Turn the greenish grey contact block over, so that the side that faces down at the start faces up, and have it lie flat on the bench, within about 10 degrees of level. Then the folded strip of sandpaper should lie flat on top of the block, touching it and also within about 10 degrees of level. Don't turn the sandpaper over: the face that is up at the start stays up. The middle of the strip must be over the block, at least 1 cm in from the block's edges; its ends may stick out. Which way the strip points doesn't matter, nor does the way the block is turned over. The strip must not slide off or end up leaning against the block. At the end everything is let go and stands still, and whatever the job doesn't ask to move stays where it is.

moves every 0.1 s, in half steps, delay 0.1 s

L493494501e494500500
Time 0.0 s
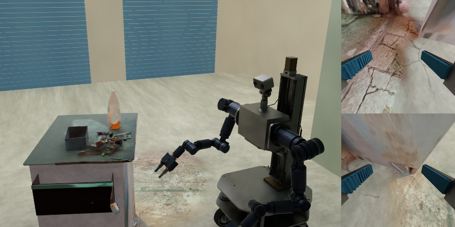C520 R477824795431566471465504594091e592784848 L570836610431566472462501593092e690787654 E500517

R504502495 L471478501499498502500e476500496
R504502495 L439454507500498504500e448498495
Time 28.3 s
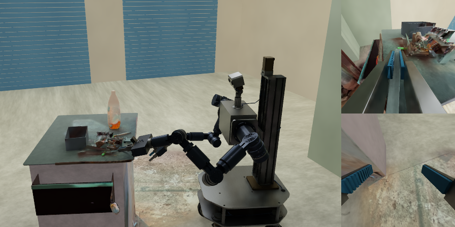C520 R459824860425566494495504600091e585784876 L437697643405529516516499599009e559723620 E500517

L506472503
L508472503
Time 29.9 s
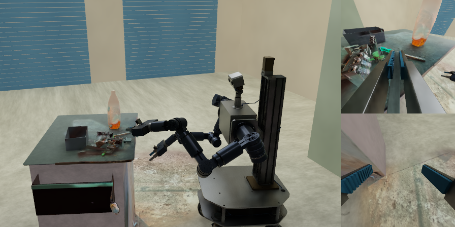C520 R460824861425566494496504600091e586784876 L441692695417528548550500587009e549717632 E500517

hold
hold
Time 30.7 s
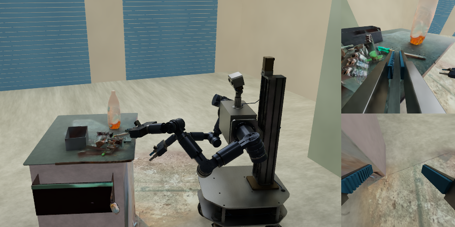C520 R459824861425566494496504600091e585784876 L439694696420528554556501583009e549717632 E500517

L496512504502508500492e495516518
L496512506500506500492
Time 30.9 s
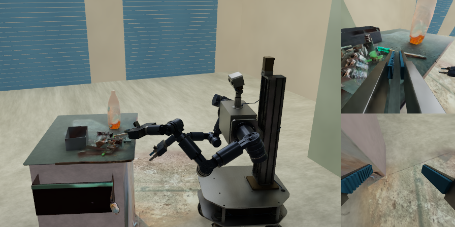C520 R459824861425566494496504600091e585784876 L439695696422527556559501581009e549718633 E500517

L496512504500506500492
L496510502500506500492
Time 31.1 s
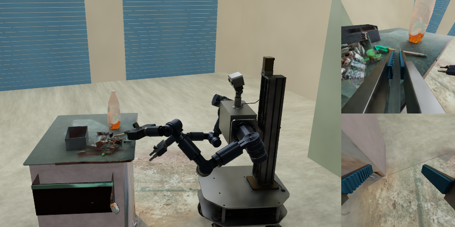C520 R459824861425566494496504600091e585784876 L438697697423528558561501579009e549719634 E500517

L496510504500506500492
L496508504500506500492e495506516
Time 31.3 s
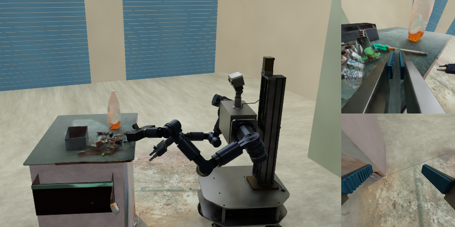C520 R459824861425566494496504600091e585784876 L438699697425528560563501578009e549719634 E500517

L498506502e495508516
L498506502502504498492
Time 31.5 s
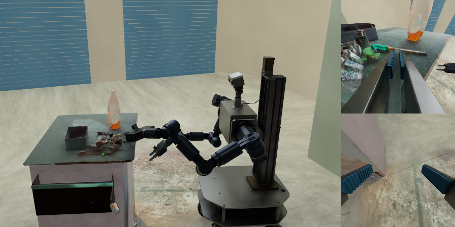C520 R459824861425566494496504600091e585784876 L437699697426527561564501577009e548720635 E500517

L498506502
L498504502500502500492
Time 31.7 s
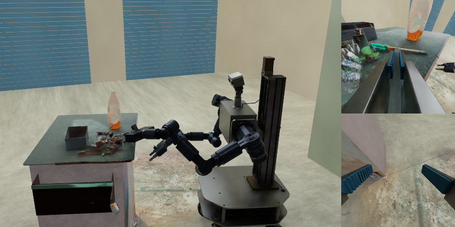C520 R459824861425566494496504600091e585784876 L437700697427528562565500576009e548720636 E500517

L498504502
L500502502
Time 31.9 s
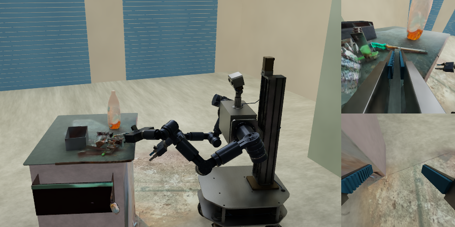C520 R459824861425566494496504600091e585784876 L437701697427528563565500576009e548720636 E500517

L500504502
L500504502e497510514
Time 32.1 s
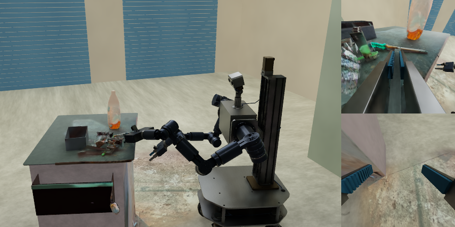C520 R459824861425566494496504600091e585784876 L437701697427528563566500575009e548720636 E500517

L500504500e497510514
L500506500500502500492
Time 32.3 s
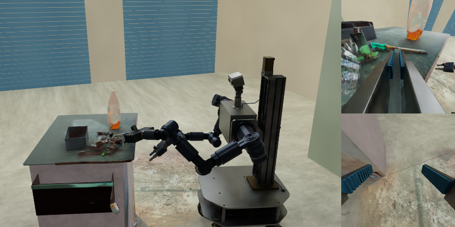C520 R459824861425566494496504600091e585784876 L436701697427528563566500576009e547721637 E500517

L500506500
L500504502
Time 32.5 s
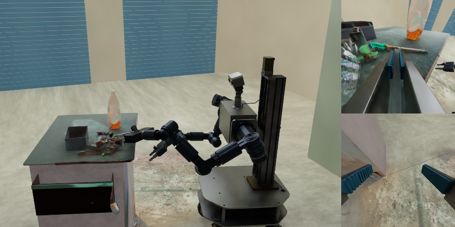C520 R459824861425566494496504600091e585784876 L436701697428527563566501575009e547721638 E500517

L500504502
L500504500
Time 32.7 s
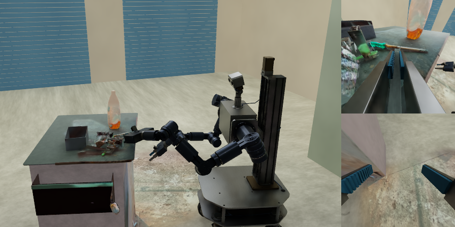C520 R459824861425566494496504600091e585784876 L436702698428528563566500575009e547722638 E500517

L500504500
L500506500
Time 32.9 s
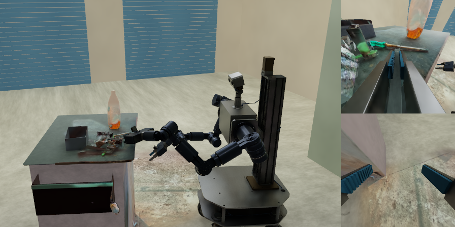C520 R459824861425566494496504600091e585784876 L436703698428528563566500575009e547722638 E500517

L500504502e497508510
Le497504512
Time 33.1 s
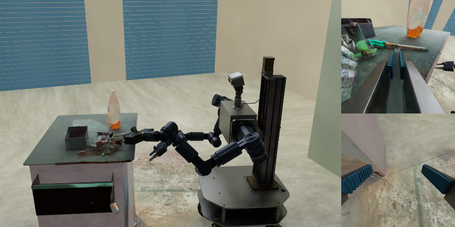C520 R459824861425566494496504600091e585784876 L436703697428528563566500575009e547722638 E500517

hold
hold
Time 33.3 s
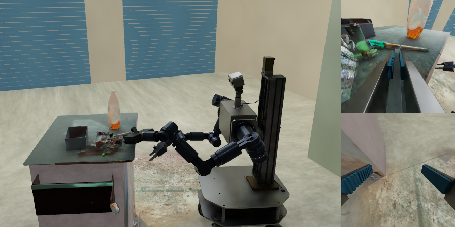C520 R459824861425566494496504600091e585784876 L436703698428528564566500575009e547723639 E500517

hold
L500500500500502500528
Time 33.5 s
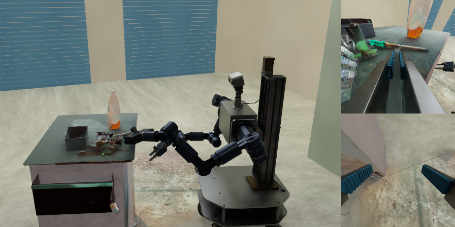C520 R459824861425566494496504600091e585784876 L436703698428528564566500575009e547723639 E500517

L500500500500502500528
L500498500500500500515
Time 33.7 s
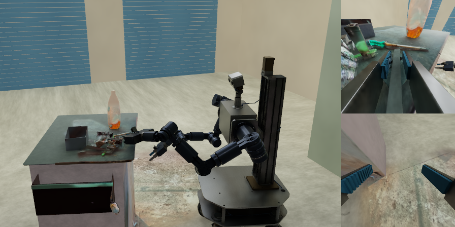C520 R459824861425566494496504600091e585784876 L436703698428528564567500575029e547723639 E500517

hold
hold
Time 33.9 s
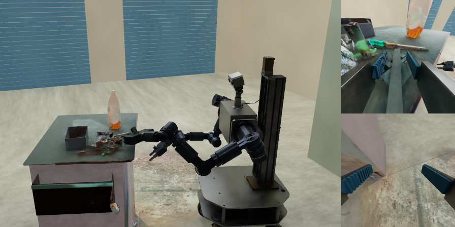C520 R459824861425566494496504600091e585784876 L436703698428528564566500575037e547723639 E500517

hold
L502488498
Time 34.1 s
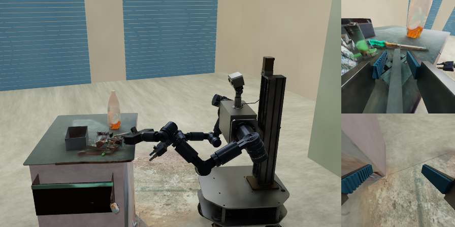C520 R459824861425566494496504600091e585784876 L436703698428528564566500575037e547723639 E500517

L504478496
L504472494
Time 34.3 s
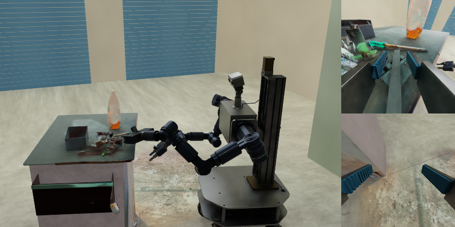C520 R459824861425566494496504600091e585784876 L437702698428528564567501574037e547722639 E500517

L504472494
L504472496
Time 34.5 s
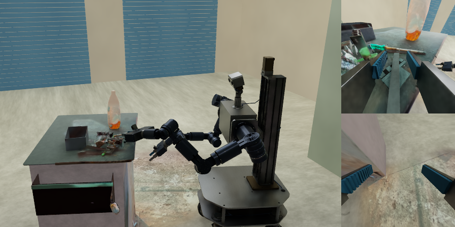C520 R459824861425566494496504600091e585784876 L437699698428528564567501574037e547720639 E500517

L507476493
L511478489
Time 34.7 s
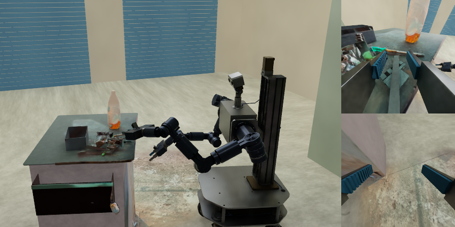C520 R459824861425566494496504600091e585784876 L438696697428528564567501574037e547718639 E500517

L513478489
L511478489e500496502
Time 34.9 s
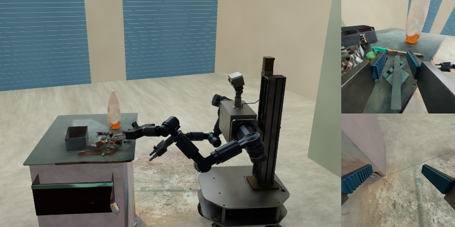C520 R459824861425566494496504600091e585784876 L439694695428528564567500575037e547717638 E500517

L511476489e498496504
L513476491
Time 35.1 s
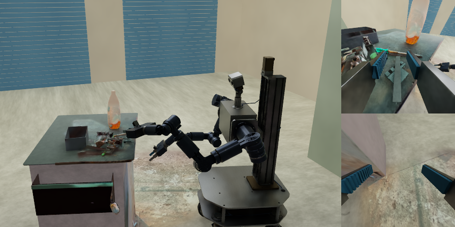C520 R459824861425566494496504600091e585784876 L440692694428528564566500575037e547716638 E500517

L511482491
L504492496
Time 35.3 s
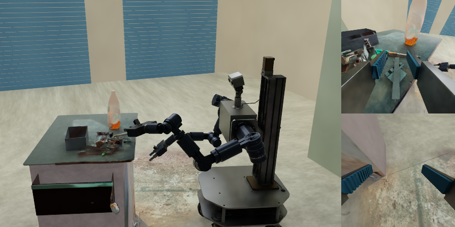C520 R459824861425566494496504600091e585784876 L441690693428528564567500575037e547715638 E500517

hold
hold
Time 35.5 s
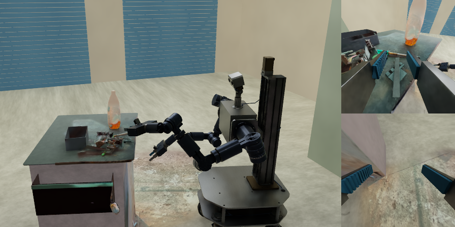C520 R459824861425566494496504600091e585784876 L442689693428528564567500575037e547715637 E500517

hold
hold
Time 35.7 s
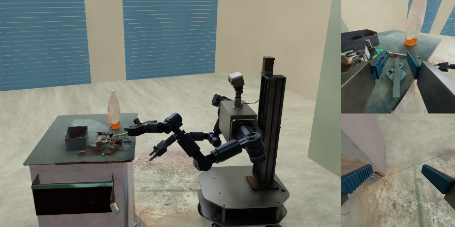C520 R459824861425566494496504600091e585784876 L442689693428528564567500575037e547715637 E500517

hold
hold
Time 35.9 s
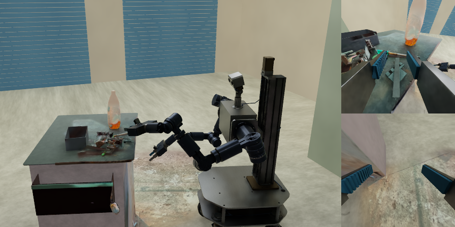C520 R459824861425566494496504600091e585784876 L442689693428528564567500575036e547715637 E500517

hold
hold
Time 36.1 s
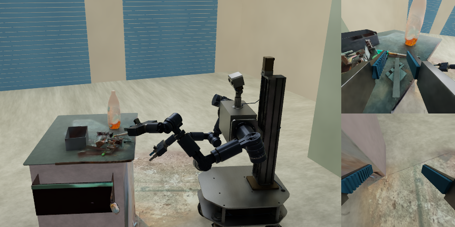C520 R459824861425566494496504600091e585784876 L442689693428528564567500575036e547715637 E500517

hold
hold
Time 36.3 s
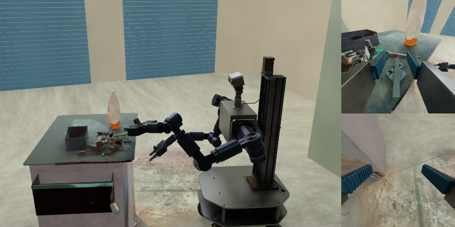C520 R459824861425566494496504600091e585784876 L442689693428528564567500575036e547715637 E500517

hold
hold
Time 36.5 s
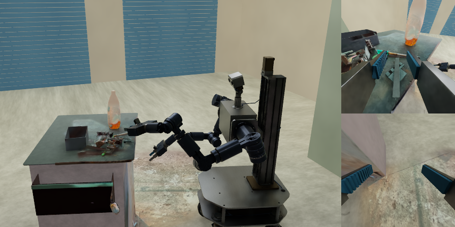C520 R459824861425566494496504600091e585784876 L442689693428528564567500575036e547715637 E500517

hold
hold
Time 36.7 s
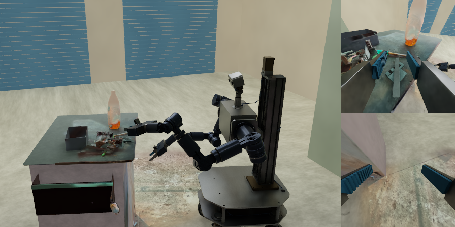C520 R459824861425566494496504600091e585784876 L442689693428528564567500575036e547715637 E500517

done
